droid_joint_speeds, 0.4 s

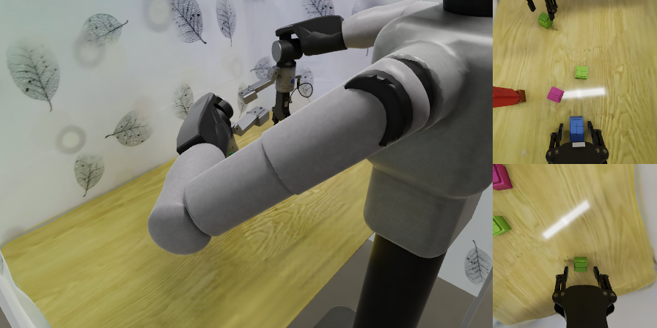R joints 81 31 -104 -55 27 44 61, 532 -238 44, 0 1 -100, 92 -40 0, 58. L joints -44 36 64 -94 -1 51 -59, 405 60 23, 5 -34 -94, -99 -14 0, 58. Camera -182 620 632, 60 -59 -54, -70 -71 0

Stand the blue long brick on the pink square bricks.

[0.00, 0.00, 0.00, 0.00, 0.00, 0.00, 0.00, 0.18, 0.01, 0.00, 0.00, -0.02, 0.01, 0.02, 0.01, 0.64]
